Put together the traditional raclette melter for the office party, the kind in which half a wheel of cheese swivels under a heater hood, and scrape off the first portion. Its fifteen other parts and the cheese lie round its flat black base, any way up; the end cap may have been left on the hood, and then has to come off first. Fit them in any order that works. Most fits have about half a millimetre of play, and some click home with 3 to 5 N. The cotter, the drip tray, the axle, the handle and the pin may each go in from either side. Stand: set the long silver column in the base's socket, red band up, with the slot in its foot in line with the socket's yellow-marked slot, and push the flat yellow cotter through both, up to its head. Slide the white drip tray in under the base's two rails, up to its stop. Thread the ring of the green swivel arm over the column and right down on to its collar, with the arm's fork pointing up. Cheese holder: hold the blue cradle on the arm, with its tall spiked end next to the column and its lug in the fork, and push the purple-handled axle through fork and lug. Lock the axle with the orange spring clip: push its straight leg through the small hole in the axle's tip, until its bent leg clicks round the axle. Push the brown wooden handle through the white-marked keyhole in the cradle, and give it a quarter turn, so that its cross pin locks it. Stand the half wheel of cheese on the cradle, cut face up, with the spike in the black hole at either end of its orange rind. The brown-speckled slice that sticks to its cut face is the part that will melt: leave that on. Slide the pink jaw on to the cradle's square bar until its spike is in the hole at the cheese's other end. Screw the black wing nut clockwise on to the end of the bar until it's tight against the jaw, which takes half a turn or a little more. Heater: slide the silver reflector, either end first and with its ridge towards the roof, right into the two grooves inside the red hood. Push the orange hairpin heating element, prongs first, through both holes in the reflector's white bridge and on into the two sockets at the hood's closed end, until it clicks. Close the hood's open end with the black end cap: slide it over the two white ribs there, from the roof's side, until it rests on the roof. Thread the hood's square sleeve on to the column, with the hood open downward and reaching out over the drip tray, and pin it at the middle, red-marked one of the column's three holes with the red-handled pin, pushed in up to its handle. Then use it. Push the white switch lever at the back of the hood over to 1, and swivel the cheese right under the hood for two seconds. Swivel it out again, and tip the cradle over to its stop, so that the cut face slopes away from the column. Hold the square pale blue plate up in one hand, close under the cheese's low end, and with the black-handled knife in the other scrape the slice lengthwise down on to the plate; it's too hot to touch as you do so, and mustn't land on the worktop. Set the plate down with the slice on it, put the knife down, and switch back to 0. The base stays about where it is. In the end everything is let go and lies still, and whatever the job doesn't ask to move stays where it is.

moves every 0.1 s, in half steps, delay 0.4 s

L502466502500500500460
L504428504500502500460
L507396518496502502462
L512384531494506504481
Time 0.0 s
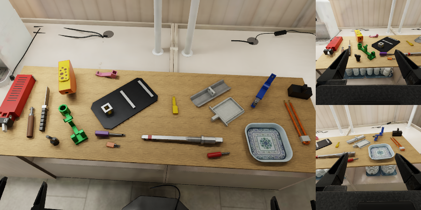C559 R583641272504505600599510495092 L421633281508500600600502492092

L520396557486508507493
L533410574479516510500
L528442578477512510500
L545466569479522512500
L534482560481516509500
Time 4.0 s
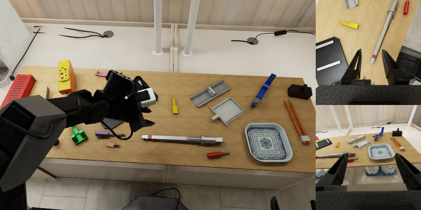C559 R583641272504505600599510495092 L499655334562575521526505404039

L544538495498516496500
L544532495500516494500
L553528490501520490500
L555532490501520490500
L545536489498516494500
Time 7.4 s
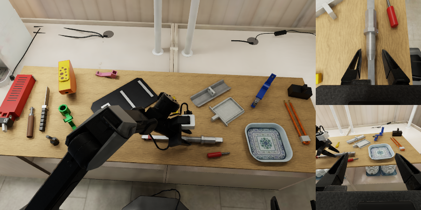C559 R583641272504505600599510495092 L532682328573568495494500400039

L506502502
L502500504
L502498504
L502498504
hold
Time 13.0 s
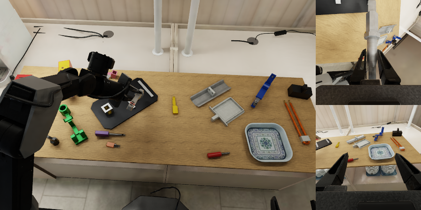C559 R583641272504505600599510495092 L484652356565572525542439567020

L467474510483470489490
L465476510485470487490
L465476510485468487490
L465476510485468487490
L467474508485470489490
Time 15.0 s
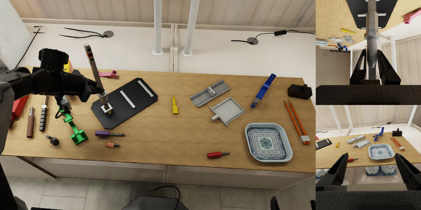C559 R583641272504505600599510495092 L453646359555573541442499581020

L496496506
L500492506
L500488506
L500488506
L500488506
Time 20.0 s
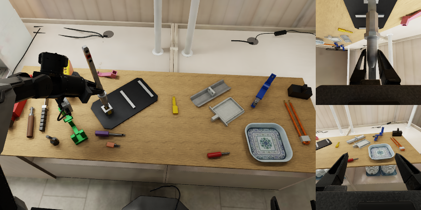C559 R583641272504505600599510495092 L453648360555571543439499579020

hold
L500508498
L498512496496502500490
L498512496
L500506500
L502502502
L502504500
L502506500
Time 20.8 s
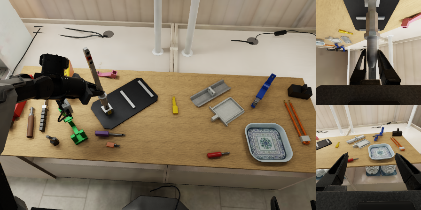C559 R583641272504505600599510495092 L453651360555572542439501579020

L500506498
L502508498
L506508498
L504510498
L502510498
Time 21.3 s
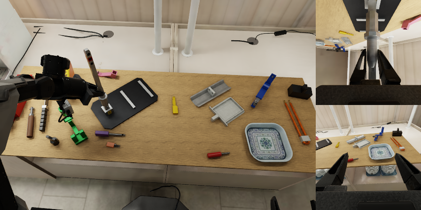C559 R583641272504505600599510495092 L453651360555572542439501579020

L502514498
L502516498
L502518498
L502516498
L502516496
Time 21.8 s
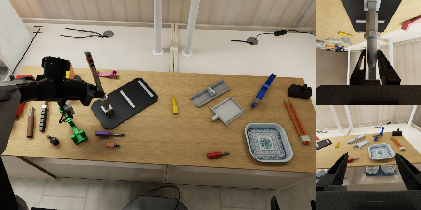C559 R583641272504505600599510495092 L453653360556572542439500579020

L502516498
L502516498
L502514498
L500500500
L500500500500500500490
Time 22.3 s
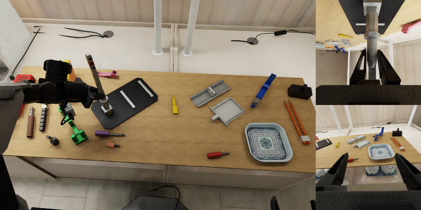C559 R583641272504505600599510495092 L452656360556572542439500580020

hold
hold
hold
hold
L500506500
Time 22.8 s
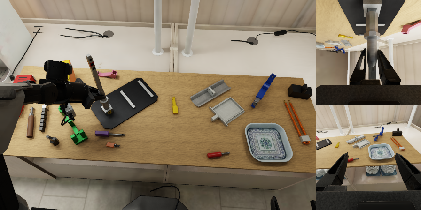C559 R583641272504505600599510495092 L452656360556571543439500580020

L500508498
L500510498
L500510500
L500510500
L500512500
L500514500
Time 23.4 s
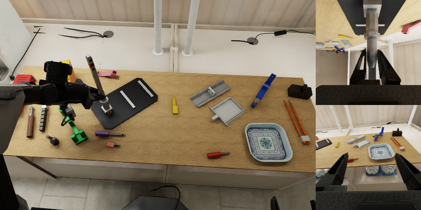C559 R583641272504505600599510495092 L452657360556571543439499580020

L500514500
L500512500
L500510500
L500508500
L500508500
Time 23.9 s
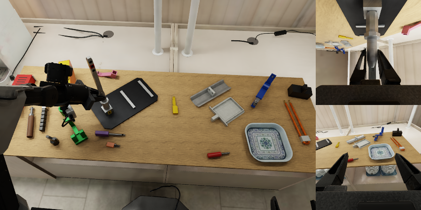C559 R583641272504505600599510495092 L452658360556571543439499580020

L500508500
L500506500
L500506500
L500506500
R500470502500500500460 L500506500498500500514
R500440504500500500460 L500506500498500500512
R500442504500500500460 L500506498498500500508
R501442512498498500471
R500436522496498500484 L500496498
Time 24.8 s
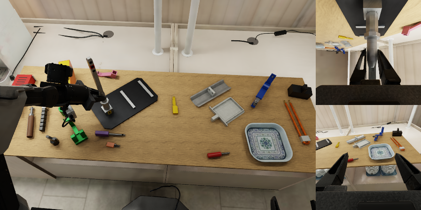C559 R583640272504505600599510495077 L452659360556571543440499580023

R496428528496496498495
R501450520
R496460530494496500500 L493492492
R491458547492492501500 L485486487
R490452561490492501500 L479482483
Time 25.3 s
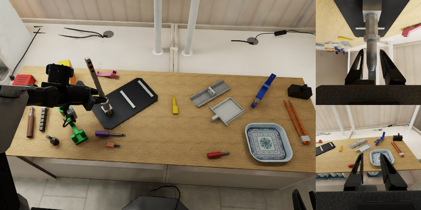C559 R583624276502508600599510497030 L452660360556571543440500580031

R491468541494494500500 L481488489
R481482545492488501500 L483484489
R480488560490486501500 L483478487
R481492574486486501500 L479472487
R487494549492492501500 L483480493
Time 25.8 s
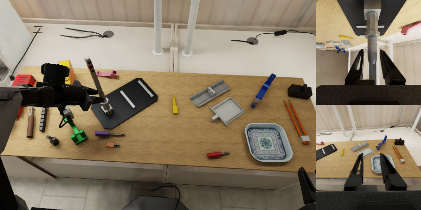C559 R581614286497513599600509502030 L450656358556571543439499580031

R483502547492490503500 L492490499
R474510556490486503500 L496498500
R469520570486484503500
R477516548488488503500
R475518542488488503500
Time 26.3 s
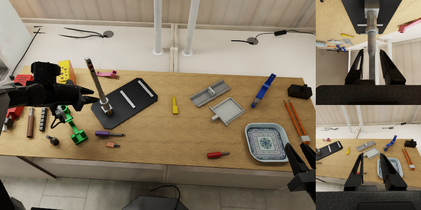C559 R577613297488520597599511510030 L447652356556571543439500580031

R465522547488484503500
R458534557484482503500
R471528540488488503500
R468526536490490503500
R459530539488488503500
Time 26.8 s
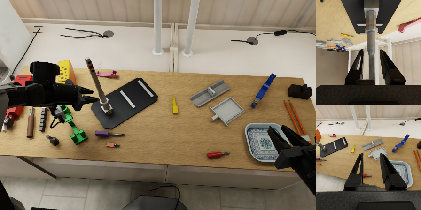C559 R571616310476528593597515521030 L447652356556571543439500580031

R451540548484486503500
R466530532488490503500
R464528531488492501500
R454532533486492501500
R447542540482492499500
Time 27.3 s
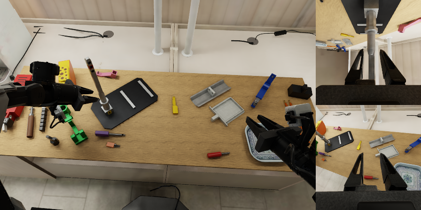C559 R562624320465538586594520529030 L447652356556571543439500580031

R464534529486496499500
R464530527488498499500
R456536531486498497500
R444542536484498495500
R462534525488498495500
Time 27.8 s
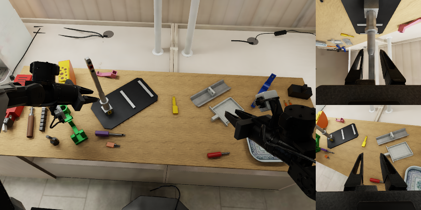C559 R551633329459548578591525533030 L447652356556571543439500580031

R462530525492500495500
R456536531489506493500
R444544536485504491500
R460536523489500493500
R464532527493504490500
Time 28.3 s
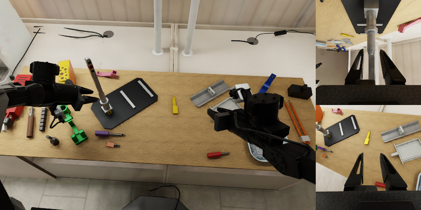C559 R542640336462557573592525529030 L447652356556571543439500580031

R458536533493510488500
R447546538491510487500
R461538523493506490500
R466536524495506490500
R466540534497512488500
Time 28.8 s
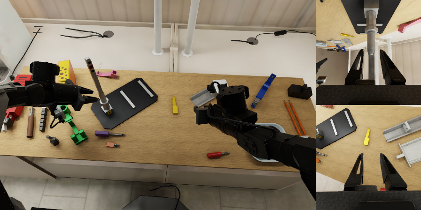C559 R534648343470565570595520523030 L447652356556571543439500580031

R457550541499512486500
R468542524497506488500
R474544526497506490500
R480542535501510490500
R477546538501508492500
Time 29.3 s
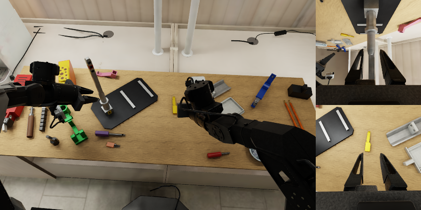C559 R525658351483569570599511513030 L447652356556571543439500580031

R480546527497506492500
R490536525500506494500
R494524523
R495520518
R499518516
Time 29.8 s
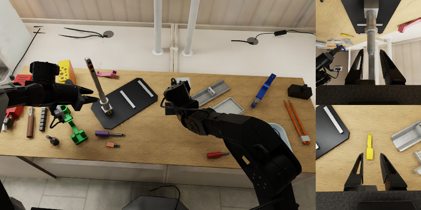C559 R519669359494571570600503506030 L447652356556571543439500580031

R501516514500502498500
R501514514
R501512514
R503512512
R503512512500502498500
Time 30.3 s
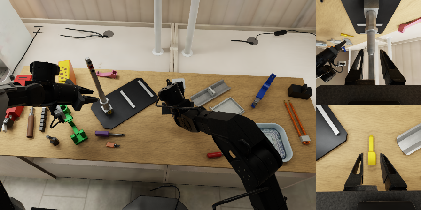C559 R518674363497572570600500504030 L447652356556571543439500580031

R503510508
R502506504
R504502502
R504502502
R504502502
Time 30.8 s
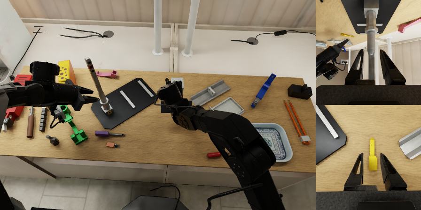C559 R517677366498571570600500503030 L447652356556571543439500580031

R504502502
hold
hold
hold
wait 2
R501512512
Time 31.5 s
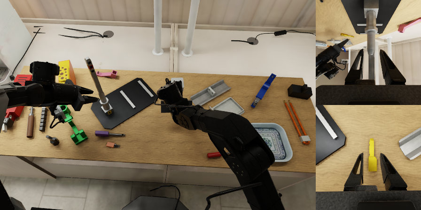C559 R517677366499571570600500502030 L447652356556571543439500580031

R502522522500502500500
R502528522
R499524518
R499514516
R499508514
R499508512
R497512510
R497512510
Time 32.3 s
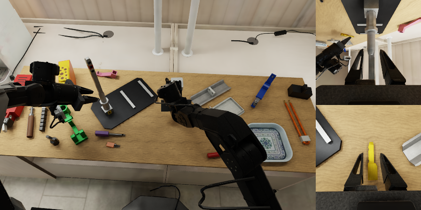C559 R518682370500571570600499501030 L447652356556571543439500580031

R499512508
R498506504
hold
R496498500
R496498500
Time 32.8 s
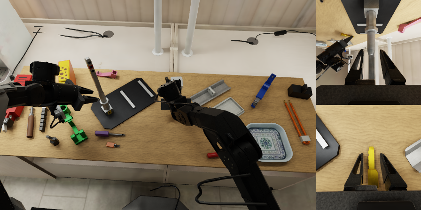C559 R518685373500571570600499501030 L447652356556571543439500580031

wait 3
R500498500500500502475
R500498500500500502475
R500500500500500500489
R502500500500500500495
R500500500500500500495
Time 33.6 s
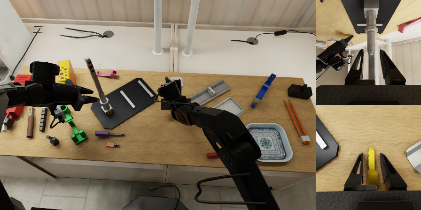C559 R518685373499571570600499501023 L447652356556571543439500580031

R500500500500500500495
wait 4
R494470498498500502490 L511508483492502499500
R490440495498498504490 L522518464482504499500
R469438484493490513490 L529520452478506500500
R450448473487486521490 L530518448478506498500
R451470465483486519490 L530514438478506500500
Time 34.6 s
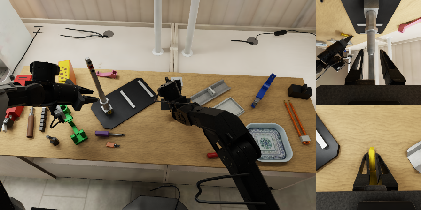C559 R518685373499573569600499502011 L447653355556571542440501580031

R455484461483486517490 L529510430476508504500
R464490466487488515490 L526506436480508503500
R468488468487490513490 L522498438484508507500
R468484466487490513490 L519492430487510511500
R465486464487490513490 L521486424489512513500
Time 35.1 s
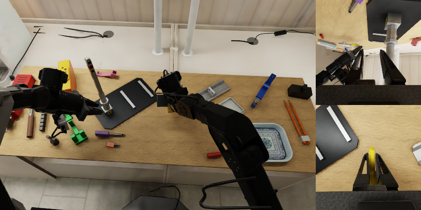C559 R510676367484578560599513510011 L453657343558577526443515581031

R474486478493494511490 L514490449493508509500
R470484468487492513490 L509482453503514514500
R461482453479486519490 L504472446512518523500
R470482466487490513490 L507474457511514515500
R471478464487492513490 L506472475517514515500
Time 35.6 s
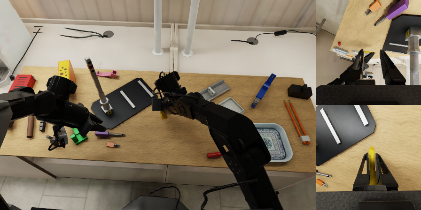C559 R502674359469582548595526516011 L458655326553584511449522583031

R462476449479488517490 L497476480521516521500
R459472437475486520490 L503464484527518520500
R460468439477486520490 L503460492531516520500
R466468444479488517490 L508460499533514520500
R470470450481490515490 L508460503533514520500
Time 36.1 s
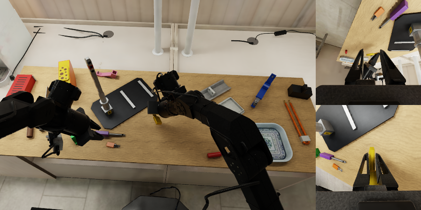C559 R495671348454584529589543518011 L458649319539591516457502590031

R484482471489494509490 L513458507533514518500
R493490490 L515458509531512518500
R498496498 L519458509533512518500
R498498498 L525458508533514520500
R498498498 L533464508531514520500
